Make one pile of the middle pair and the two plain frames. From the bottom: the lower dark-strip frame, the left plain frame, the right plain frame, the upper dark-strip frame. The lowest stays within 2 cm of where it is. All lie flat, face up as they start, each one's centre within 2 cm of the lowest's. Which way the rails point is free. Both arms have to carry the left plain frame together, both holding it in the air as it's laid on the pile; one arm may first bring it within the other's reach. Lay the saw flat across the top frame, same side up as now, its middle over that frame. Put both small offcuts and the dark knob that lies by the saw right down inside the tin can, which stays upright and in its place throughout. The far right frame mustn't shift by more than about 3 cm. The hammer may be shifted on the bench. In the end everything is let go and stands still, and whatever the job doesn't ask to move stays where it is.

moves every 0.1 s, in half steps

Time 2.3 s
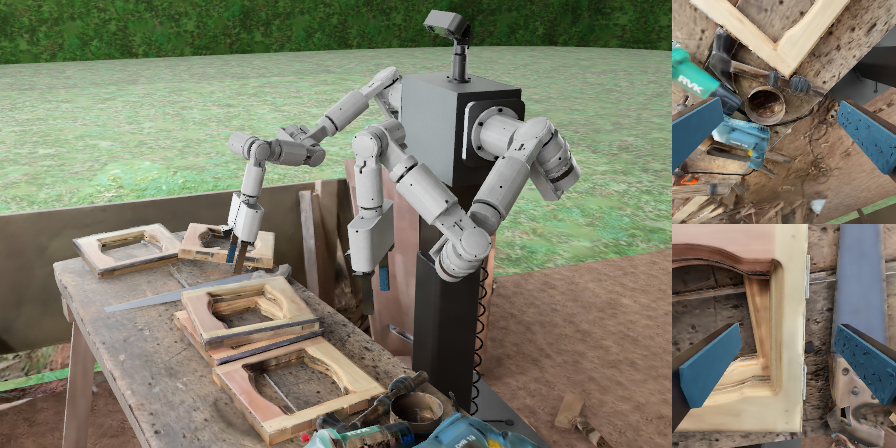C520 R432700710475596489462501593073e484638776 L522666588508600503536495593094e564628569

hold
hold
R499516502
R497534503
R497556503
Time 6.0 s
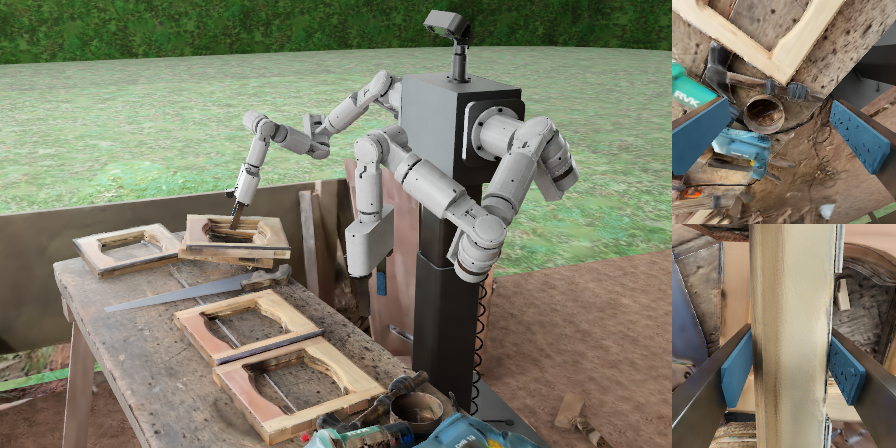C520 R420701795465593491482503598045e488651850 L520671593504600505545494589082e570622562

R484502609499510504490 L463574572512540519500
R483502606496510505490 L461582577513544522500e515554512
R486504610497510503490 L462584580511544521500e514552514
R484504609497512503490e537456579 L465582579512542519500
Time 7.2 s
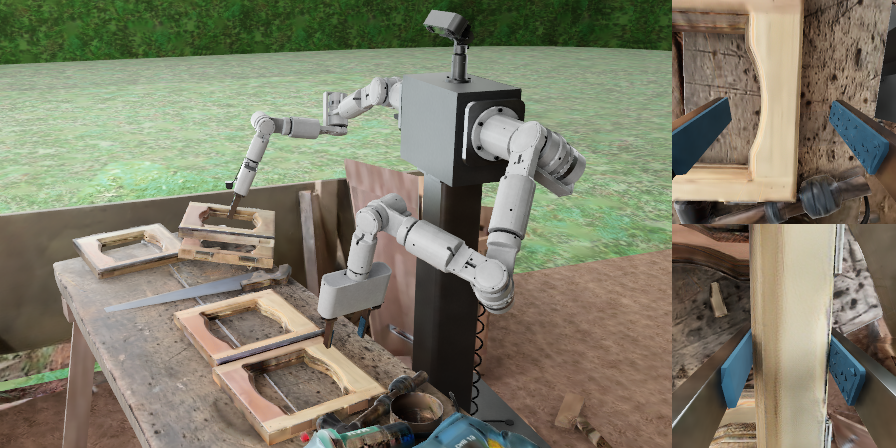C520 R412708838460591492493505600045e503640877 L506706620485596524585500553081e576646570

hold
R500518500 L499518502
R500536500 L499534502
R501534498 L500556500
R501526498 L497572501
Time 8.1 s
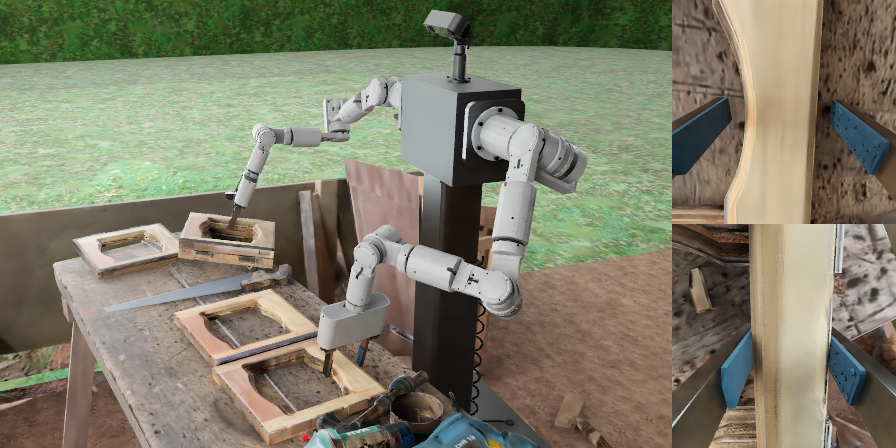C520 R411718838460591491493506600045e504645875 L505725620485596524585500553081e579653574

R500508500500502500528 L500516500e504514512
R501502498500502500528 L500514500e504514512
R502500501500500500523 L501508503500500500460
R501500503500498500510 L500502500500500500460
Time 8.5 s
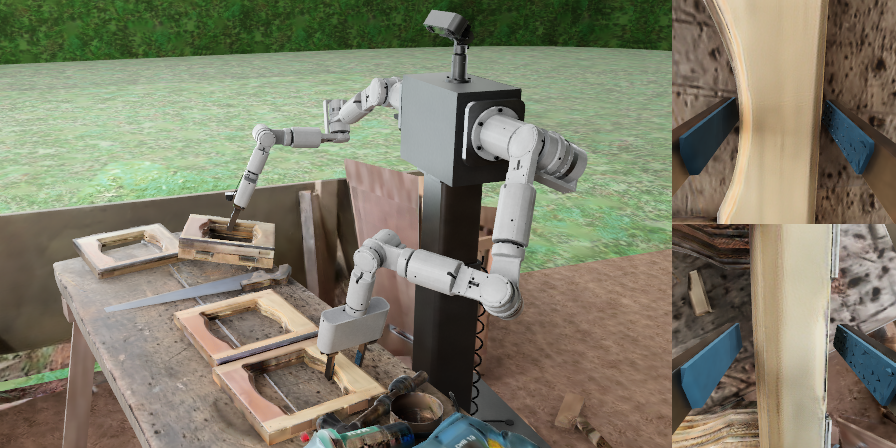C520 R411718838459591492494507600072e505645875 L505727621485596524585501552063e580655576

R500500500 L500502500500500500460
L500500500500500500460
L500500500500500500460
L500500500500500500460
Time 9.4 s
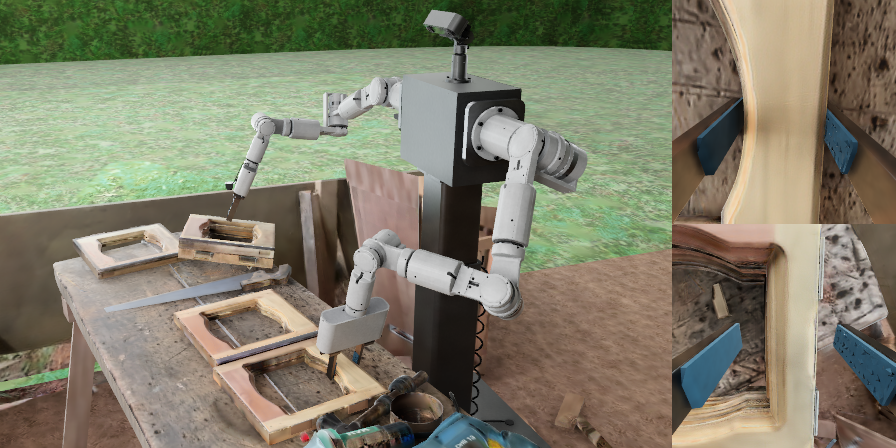C520 R411705837460591491494507600072e502641876 L505727621485596523585501553056e580655576

R491410450
R485434412
R485452390
R484462381
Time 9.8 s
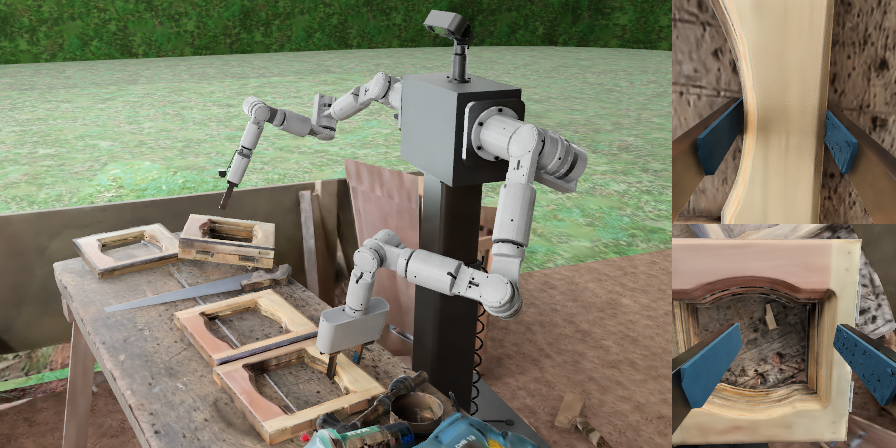C520 R409692818460591492494506600072e491641865 L505727621485596523585501553056e580655576

R491468380
R498470378
R509476376499494502500 L499488502
R518482375499486504500 L500474500
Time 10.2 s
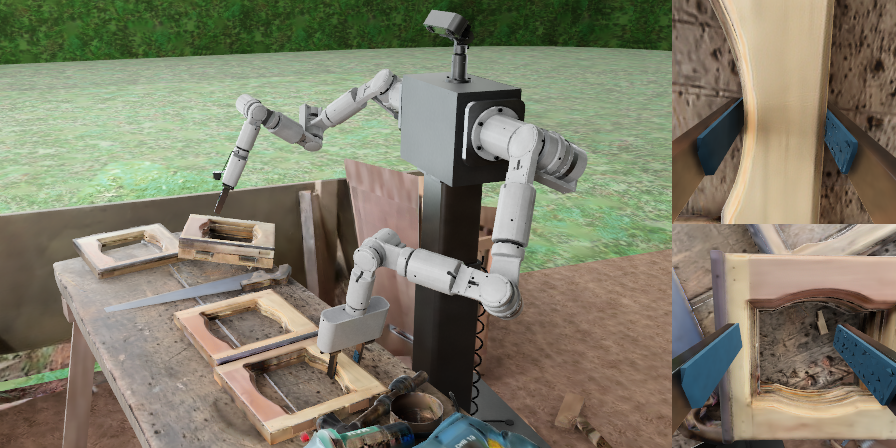C520 R410687792459591490490507599072e481645845 L506726621486596524585499553056e579655576

R525486379501484504500 L501456498
R532490382501486503500 L498440499
R537492381499484502500 L494426511
R539492382499484502500 L490416522
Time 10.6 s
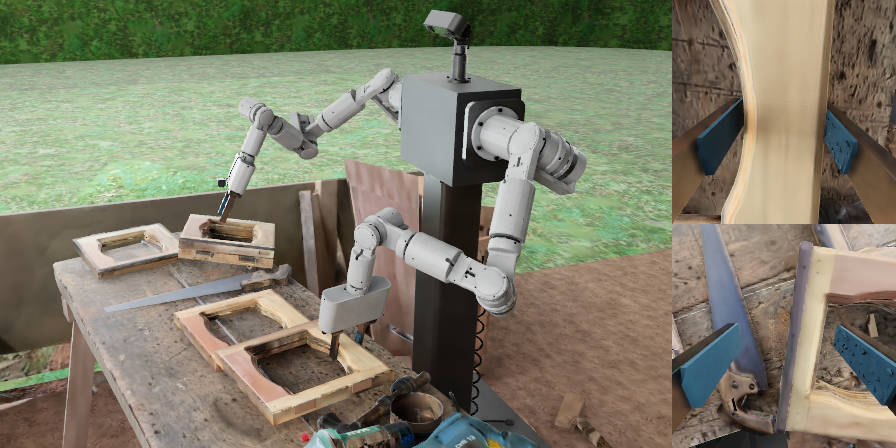C520 R417685766459590486479506598072e478647828 L506713622487596523585499553056e576651575

R539492382501486503500 L482444551499498502490
R539492382501484504500 L474476578499494502490
R539492380499484504500 L475492587500496500490
R541494383499486502500 L473496586499496502490
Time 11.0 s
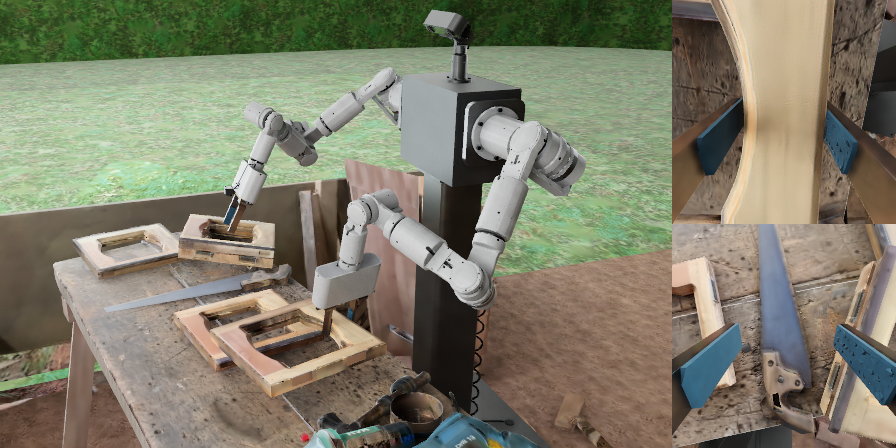C520 R425684744459589482469505595072e477647812 L502708636486596522582499557056e566651582

R541494383501484503500 L473498586499494502490e462534582
R539492382501484504500 L473500586499494502490e465536590
R541490381499484504500 L476500583502496501490
R541492381499484502500 L477498575502496501490
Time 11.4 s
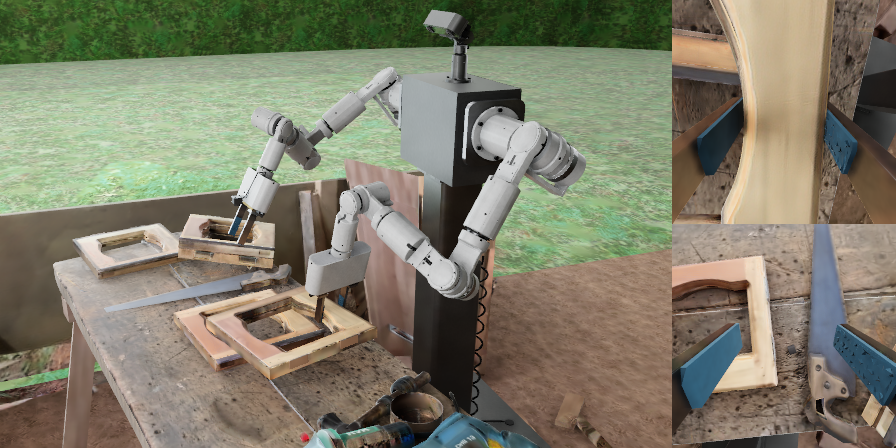C520 R433683719459588477458504591072e480645794 L497708654485596522580499560056e558656598

R539492382501484503500 L483498553e484518562
R541492381501484504500 L489498536e495520556
R541492381499484504500 L493498519
R541492383499484502500 L497498503
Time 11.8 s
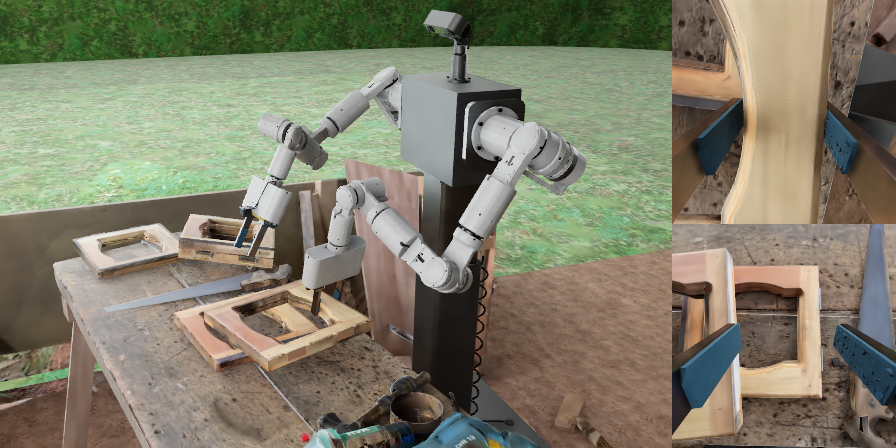C520 R443681690460588472446502584072e487638773 L495708663484596522579499561056e556659608

R541492387501486503500
R541490387501486503500 Le507514522
R531508414499488502500 Le508516526
R523526438499492502500e521472465
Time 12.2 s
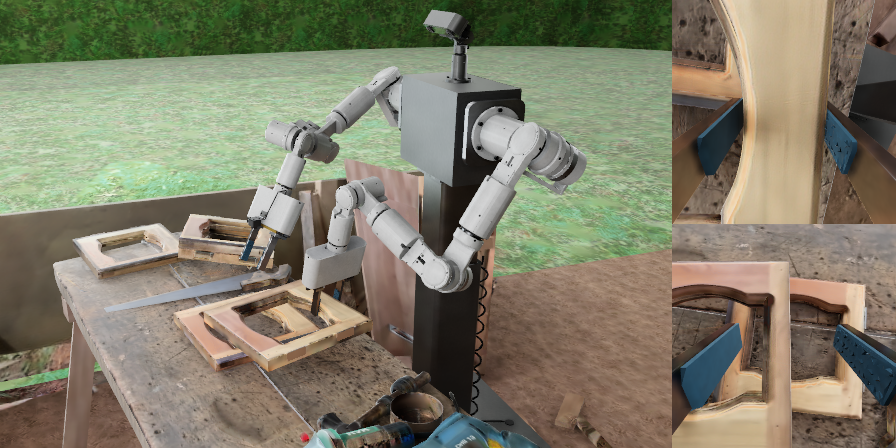C520 R450683670461587469439501579072e494630759 L494708663484596522579499562056e557661611

R511530470e507484486
R503524492
R500514500
hold
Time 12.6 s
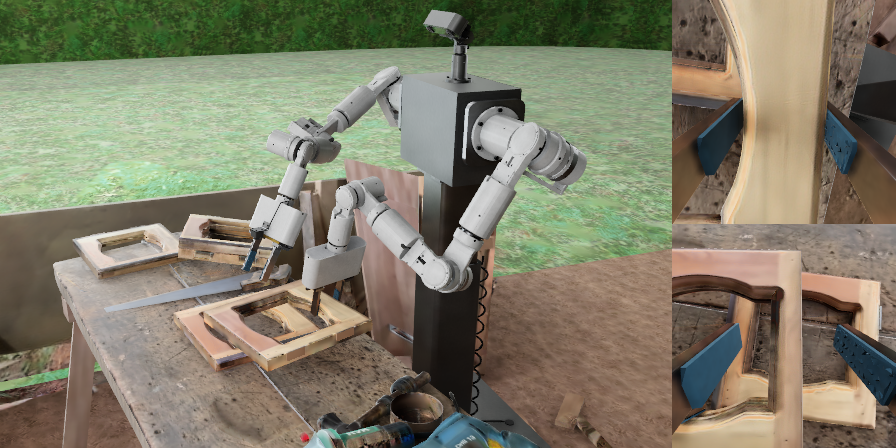C520 R451687667462587469438501578072e495629758 L494708662484596522579499561056e557661611

hold
hold
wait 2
R500518500
R501536503
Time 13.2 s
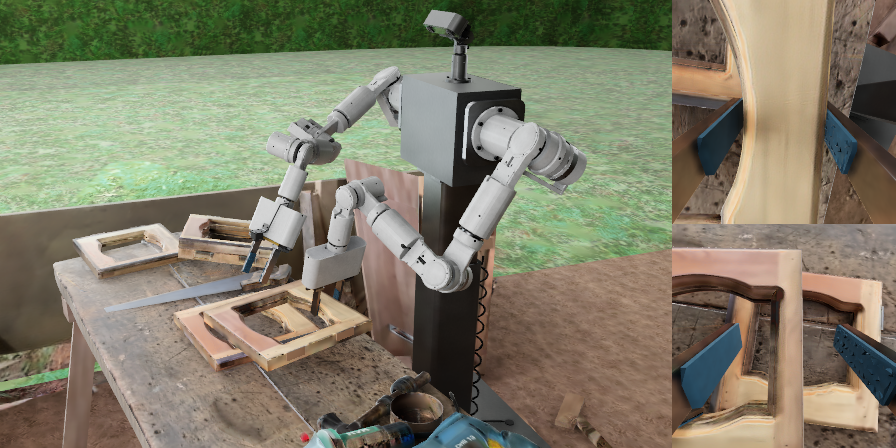C520 R451689667461587469438501578072e496630758 L494708662484596522579499561056e557661611

R502558505499500496500
R502574507
R502568505
R502556501
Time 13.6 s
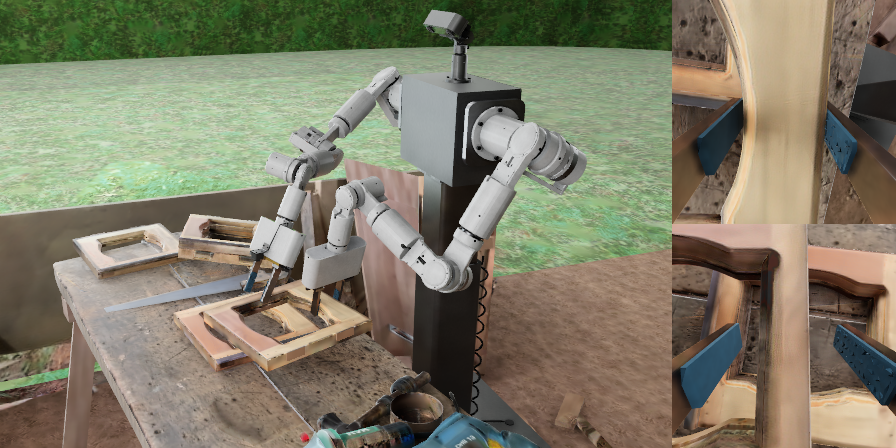C520 R451703668463587469438502579072e497635760 L494708662484596522579499561056e557661611

R502540501
R502524501
R500516500e496492499
R500514500e496492499
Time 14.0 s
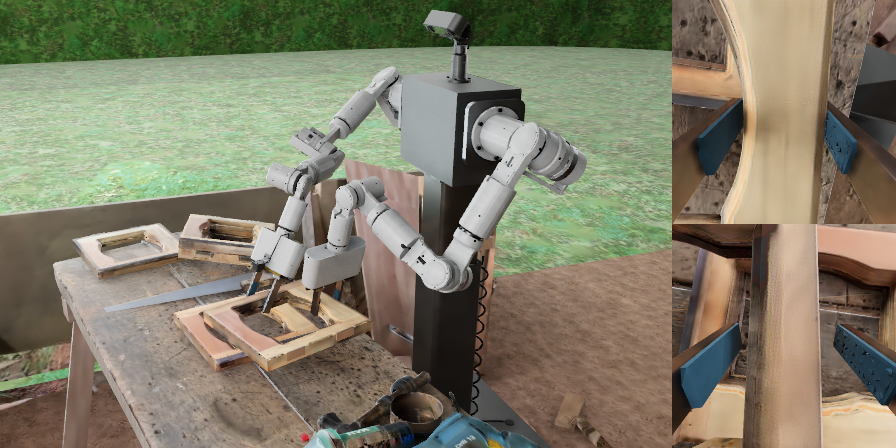C520 R451709668463588469438502579072e498636760 L494708662484596522579499561056e557661611

R498506499500500500460
R500502500500502500460
R500502500500500500460
R500502500500500500460
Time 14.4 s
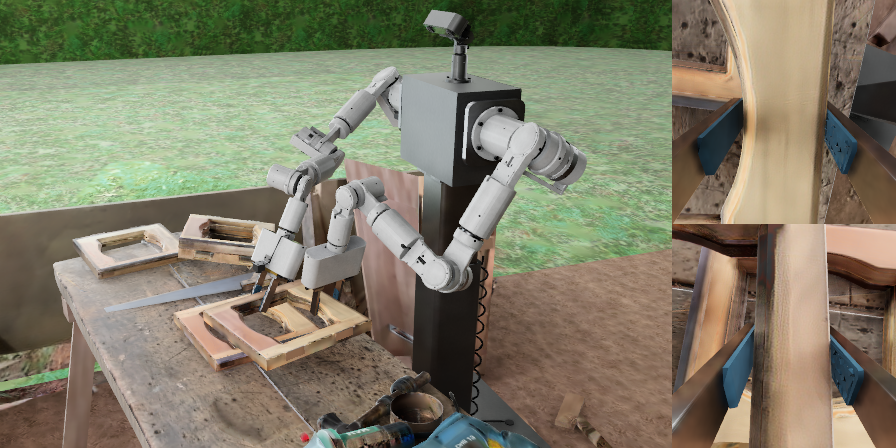C520 R452709668463587468438503579044e498636759 L494708663484596522579499561056e557661611

R500500500500500500460
R500500500500500500460
R485500518500502500460 L486500516
R472498535 L474500531498502499490
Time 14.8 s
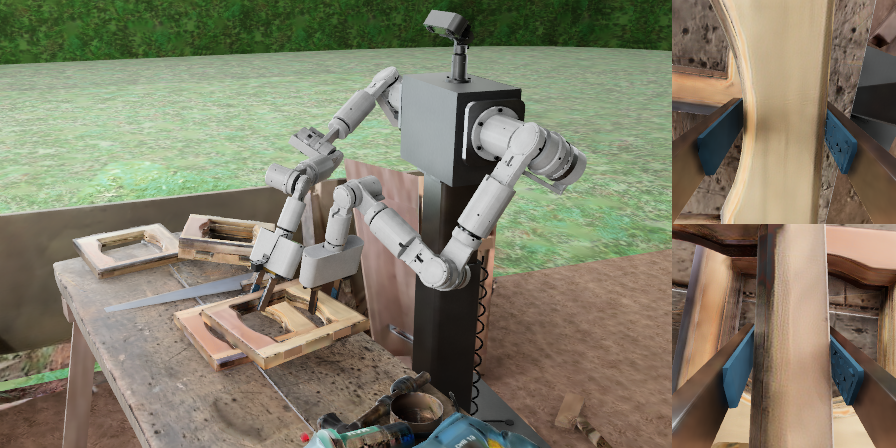C520 R450709670463587469439503579044e496637762 L492708665484596522579499561056e555660614

R459498553500506500490 L460500545498506499490
R449498564500508500490 L449498554500508500490
R446498567500508500490 L445496557499506502490
R448498568499508502490 L445498557499506502490
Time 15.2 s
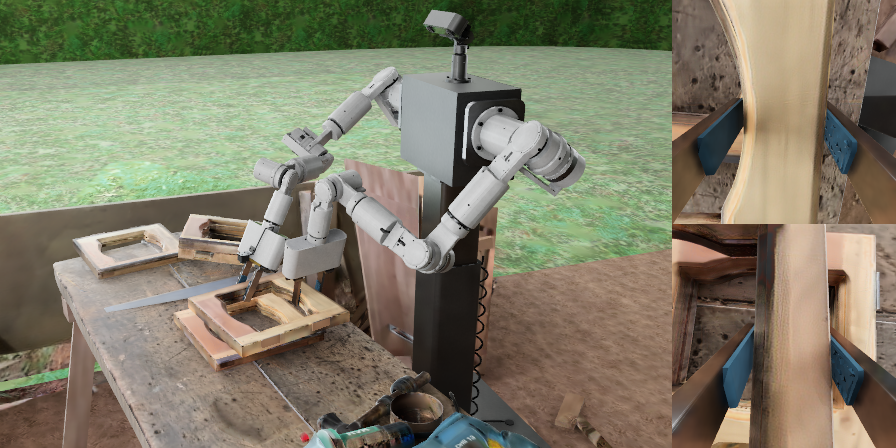C520 R439709684461587471443502582044e489641773 L481708677484596522582500557056e547653623

R448498568497508501490 L447498557500508500490
R445500569500508500490 L447496557498508499490
R456514556500506500490 L455512547498506499490
R465526543498504499490 L465528538
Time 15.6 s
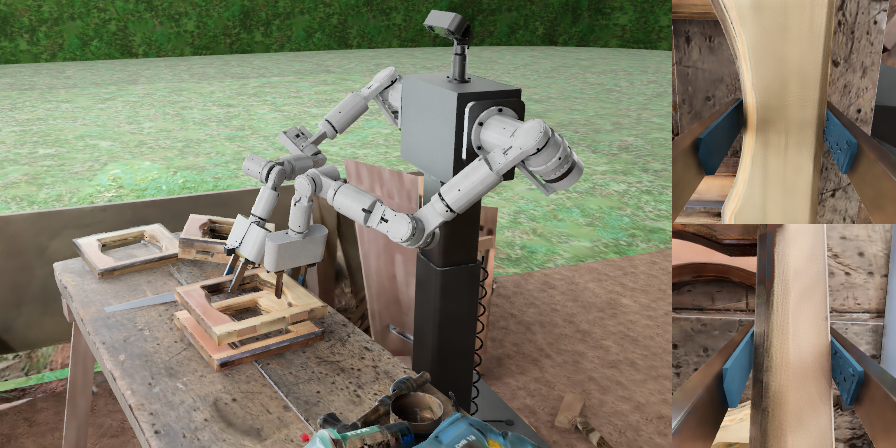C520 R429711697459587473447502585044e485644783 L470709688485596522585501553056e539643634

R481538523 L484538520500502500490e489480517
R496544505 L498546506e499498502
R501534498 L501538498
R500524500 L502526501
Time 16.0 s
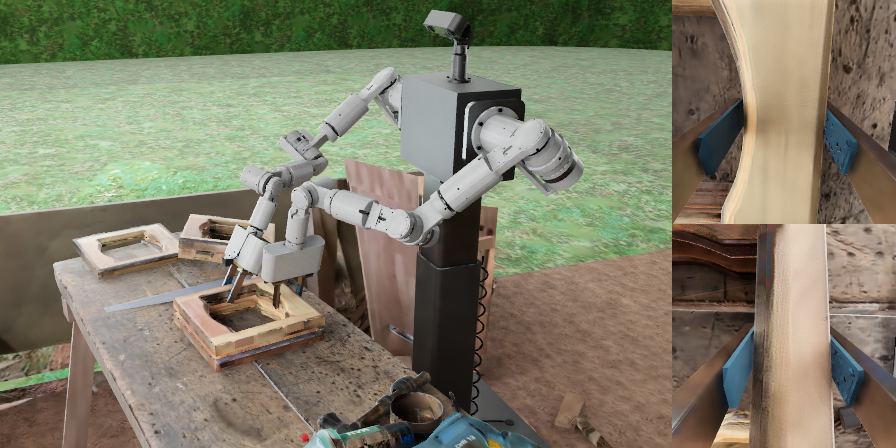C520 R427718699460587473448503585044e486647784 L469717690485596523585500553056e539642636

R501518498 L503522499499500497490
R501518498 L503522499
R501510498 L502512501
hold
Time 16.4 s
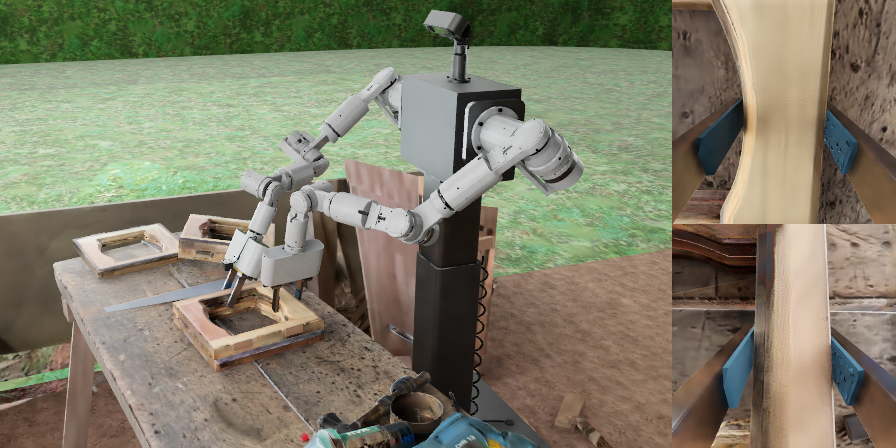C520 R427721699459587473449503586044e487648784 L468720690486596522585501552056e539642638

R503500499500500500529 L503500499500500500524
R501498498499500502529 L503500499500500500525
R501498498500500500524 L502502501500500500519
R500498500500500500511 L500500500500500500506
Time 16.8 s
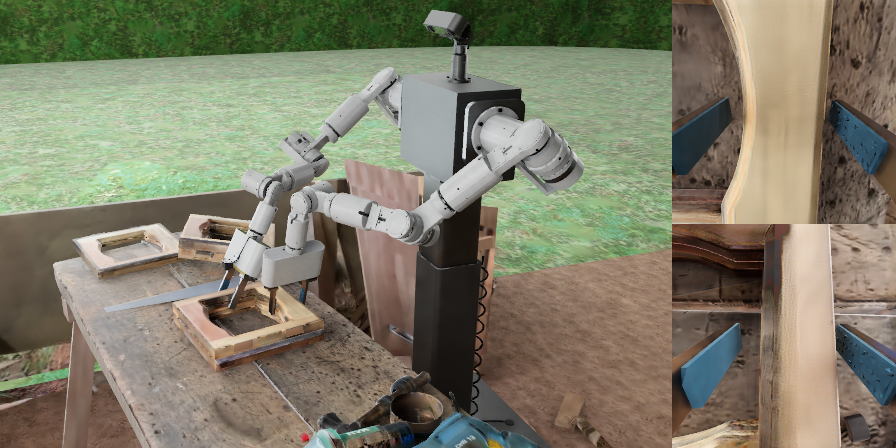C520 R427721699459587472448503585072e486647784 L469720689486597522585501552080e539642637

R499478502 L500476500
R500454500 L500452500
R502430507501500498460 L505432491500498500460
R505412515501500498460 L511420483501496498460
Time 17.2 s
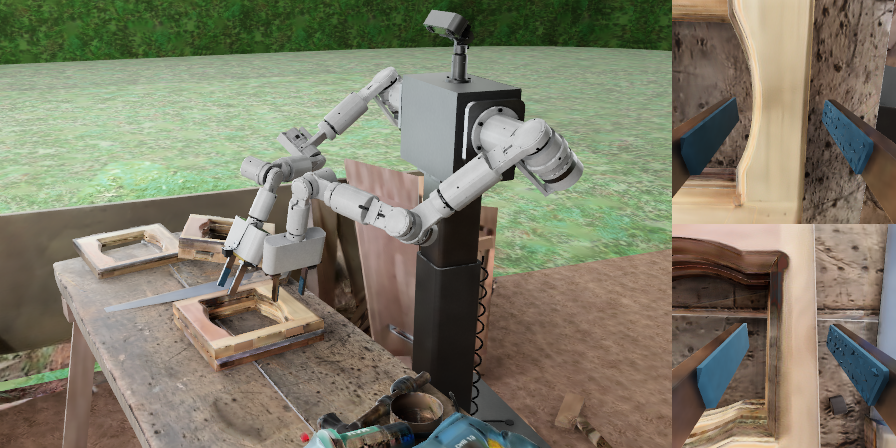C520 R428709700460587472448503585055e483644786 L470709688486597522585500553062e539642634

R518438551509486482471 L529450455498474493471
R531470586517472464485 L545484434497450490485
R530490594519474458495 L557502421496446488495
R531504586519474458500 L561506416496448488500
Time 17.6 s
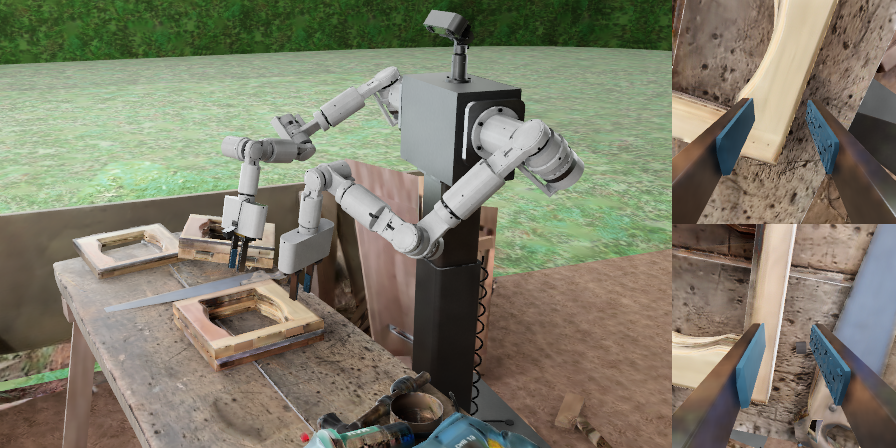C520 R434704716489597479433508574034e476637792 L480704674487598515561495579042e543648626

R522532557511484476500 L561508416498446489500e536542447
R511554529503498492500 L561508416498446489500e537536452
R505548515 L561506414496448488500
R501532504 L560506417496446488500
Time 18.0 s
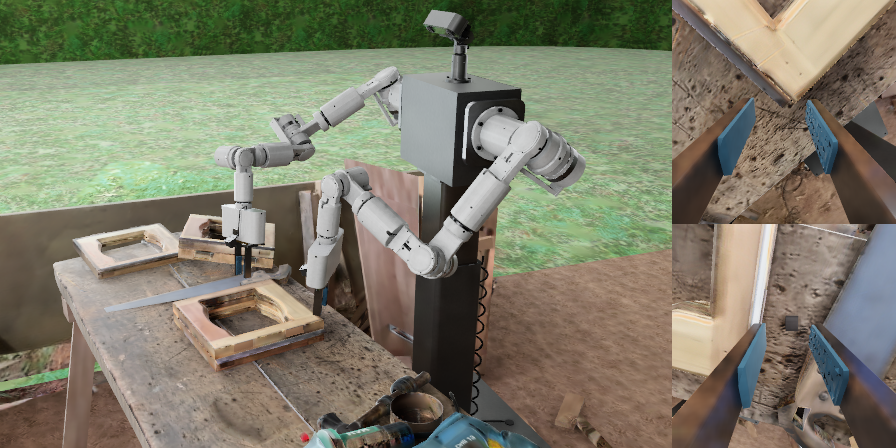C520 R436712723497598481431511572033e476638794 L493706656491599509522493597041e551656617

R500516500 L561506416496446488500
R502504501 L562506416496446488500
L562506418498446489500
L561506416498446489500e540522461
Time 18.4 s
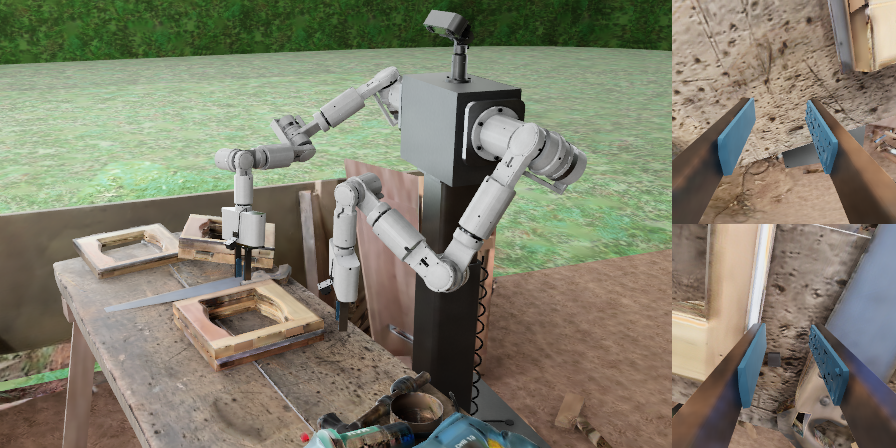C520 R436713722497598481431511572033e476639794 L506707637498600504479495598041e559663611

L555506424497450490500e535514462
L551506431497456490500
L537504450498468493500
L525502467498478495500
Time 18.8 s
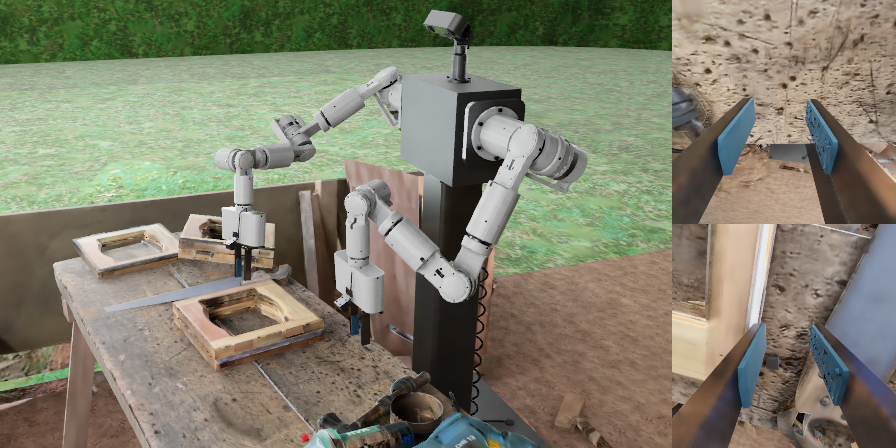C520 R436713722497598481431511572033e476639794 L515707625503600502453499588041e565665606

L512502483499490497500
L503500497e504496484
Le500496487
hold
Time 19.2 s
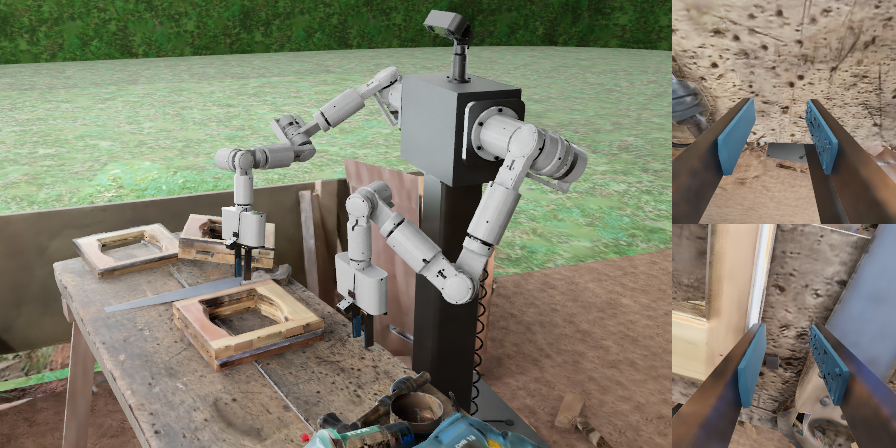C520 R436713722497598481431511572033e476639794 L517708623504600502448500586041e566665604

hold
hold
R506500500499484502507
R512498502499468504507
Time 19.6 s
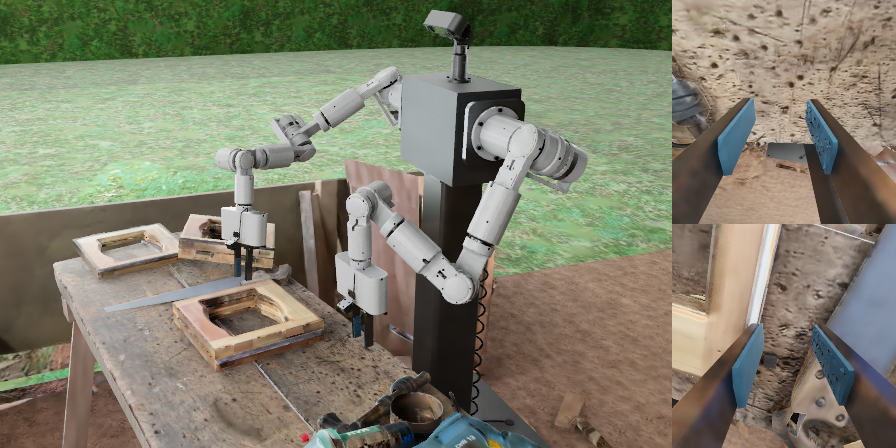C520 R437713723497598481425510565039e476639795 L517708623504600502448500586041e566665604

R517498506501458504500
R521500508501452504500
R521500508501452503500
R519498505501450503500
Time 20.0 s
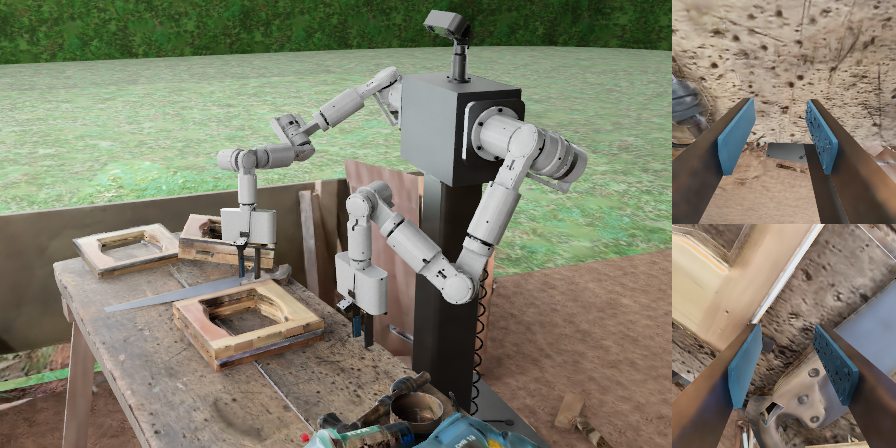C520 R441713724501598481406507533040e475639797 L517708623504600502448500586041e566665604

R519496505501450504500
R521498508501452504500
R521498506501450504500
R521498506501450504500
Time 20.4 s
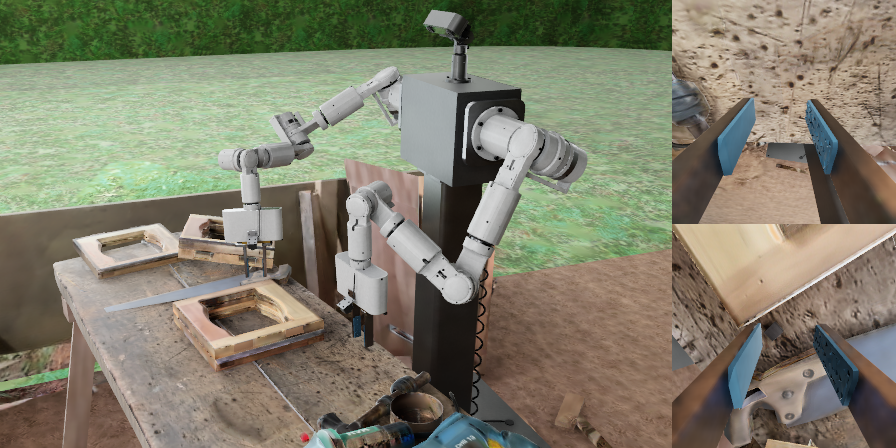C520 R446713726505598483400504494040e475638798 L517708623504600502448500586041e566665604

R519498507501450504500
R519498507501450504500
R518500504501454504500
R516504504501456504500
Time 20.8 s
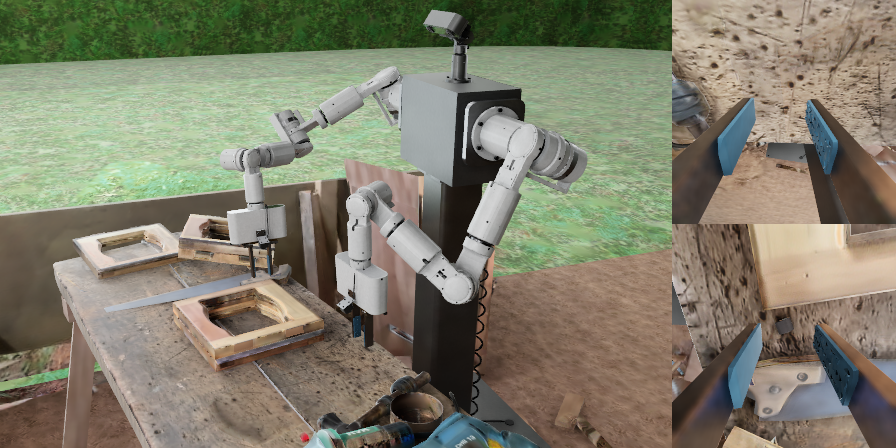C520 R450713727507599485410500457040e474637799 L517708623504600502448500586041e566665604

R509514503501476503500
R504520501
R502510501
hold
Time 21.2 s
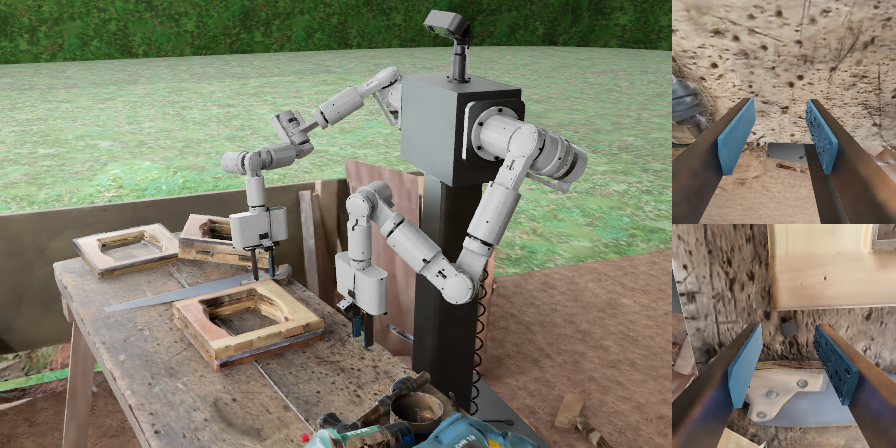C520 R451715727508599486413500451040e475638799 L517708623504600502448500586041e566665604

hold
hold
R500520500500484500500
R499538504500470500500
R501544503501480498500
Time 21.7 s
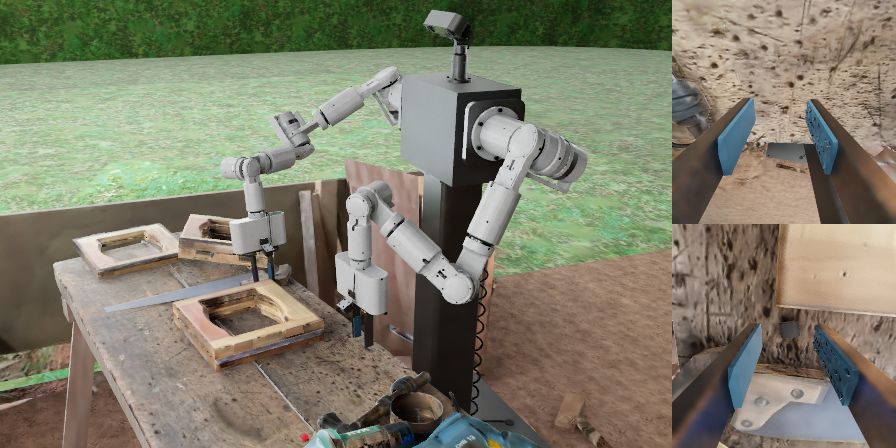C520 R451721728510599487420500440040e475639798 L517708623504600502448500586041e566665604

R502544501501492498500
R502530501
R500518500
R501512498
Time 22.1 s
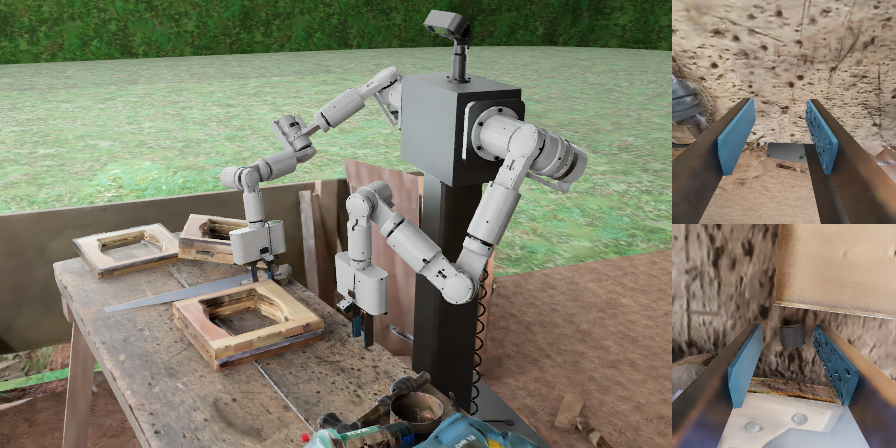C520 R451727728511599488421501438040e477640796 L517708623504600502448500586041e566665604

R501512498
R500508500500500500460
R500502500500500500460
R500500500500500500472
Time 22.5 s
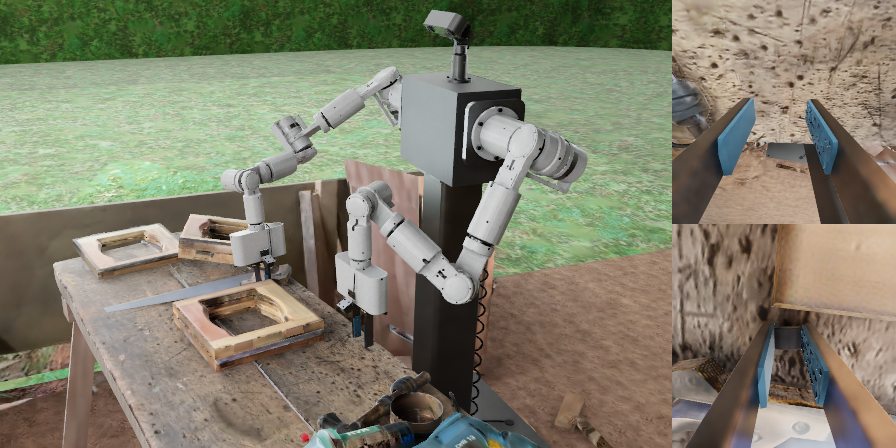C520 R451728728511599488421501438020e477641795 L517708623504600502448500586041e566665604

R500500500500500500481
R500500500499500502481
R500500500499500502481
hold
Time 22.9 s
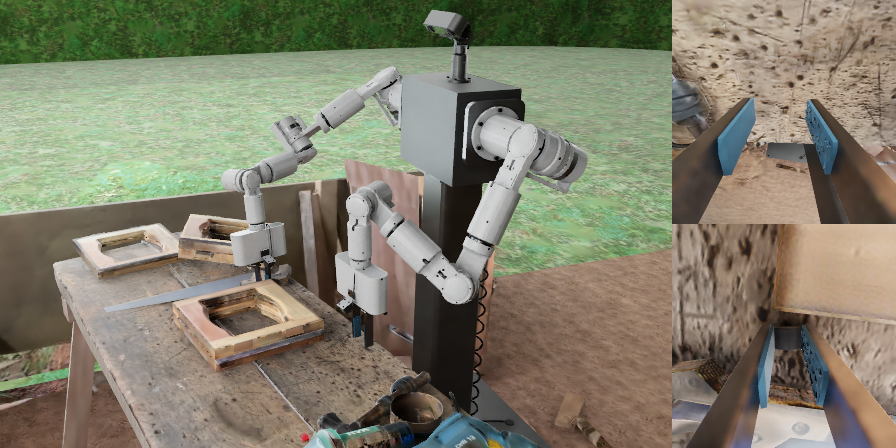C520 R451728728510599488421500438020e477641796 L517708623504600502448500586041e566665604

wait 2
R500476500
R500452500
R504426506
R509406510 Le501492481
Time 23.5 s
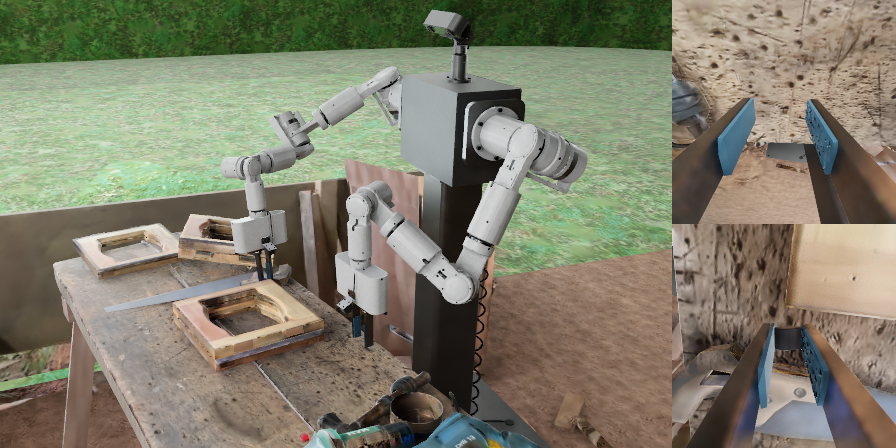C520 R452716729510599488421500438020e475638799 L517708623504600502448500586041e566665604

R515434516499522497490 Le500490477
R520466520499544496490
R528486527500550494490
R532492529498554495490
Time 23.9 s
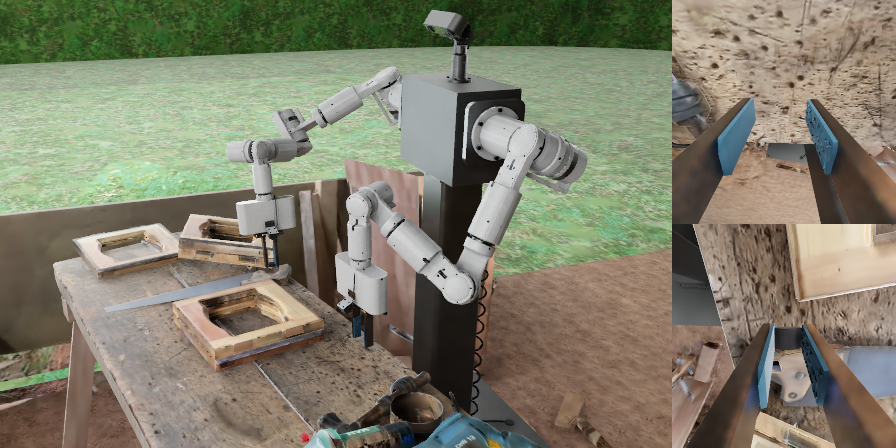C520 R457708733508598484405503468020e474639808 L517708623504600502448500586041e566664601

R534498529498554495490
R535500528500554494490 Le501488475
R534502517500556494490 Le500486472
R536504507498554495490e524538515
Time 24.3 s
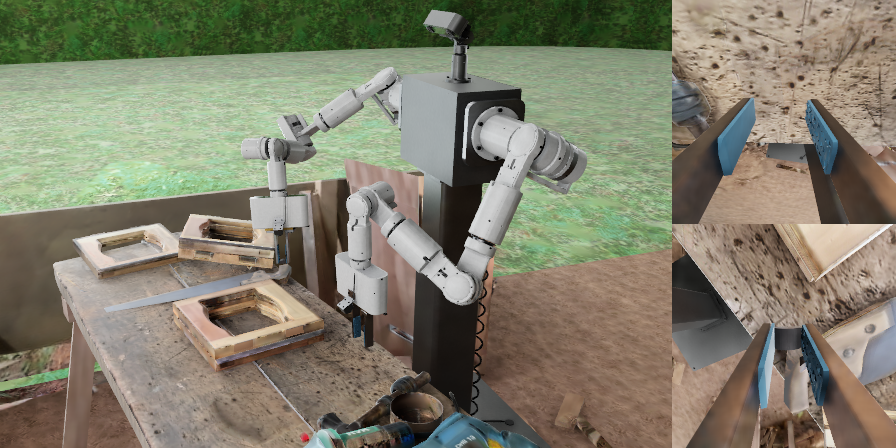C520 R465708737505598480401508512020e477646814 L517708623504600502448500586041e566663599

R550504463499548496490e530542470
R564506423499546496490
R567504399498544495490
R563504391499542496490 Le499488478
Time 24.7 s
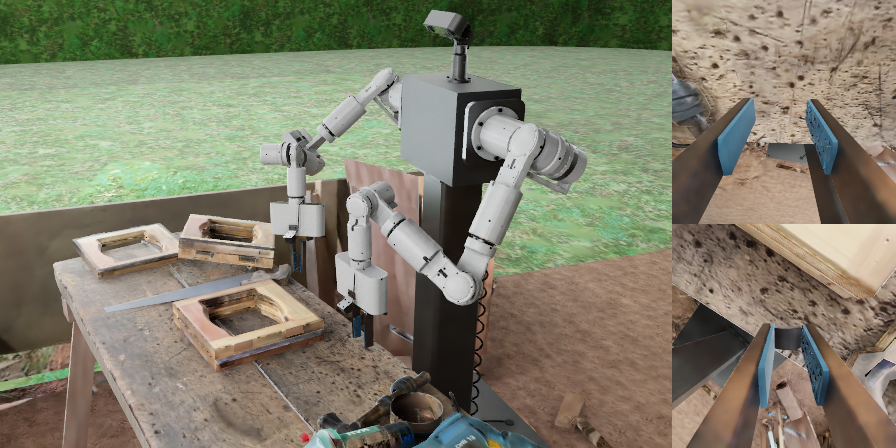C520 R475708723502598478411511544019e483652804 L517708623504600502448500586041e566663598

R561504386499542496490 Le500488477
R561504384498542495490
R563504385497542497490
R563502387497542497490
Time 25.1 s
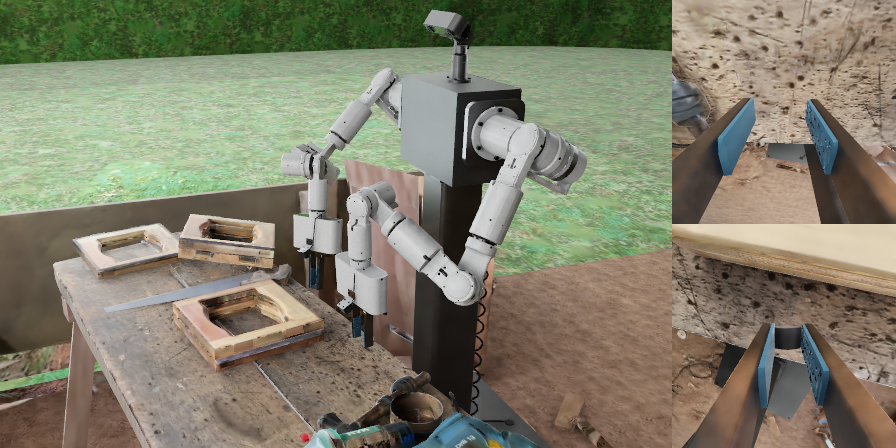C520 R490710696497598478435515574019e496654778 L517708623504600502448500586041e566661596

R555518403499536496490
R545534418499530496490 Le500488483
R525552454498516499490 Le501488481
R511564487
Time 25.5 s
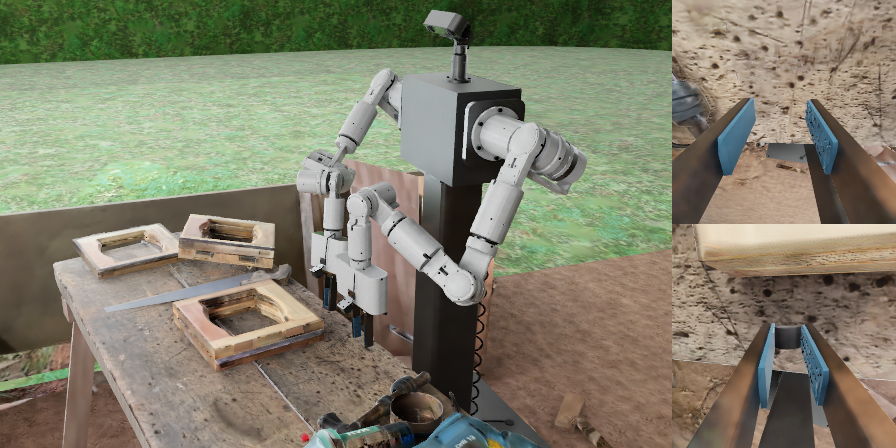C520 R497719682495597478449517584019e507653766 L517708623504600502448500586041e566660594

R502550501
R500530500e494498504
R500520500e490494503
R498514499
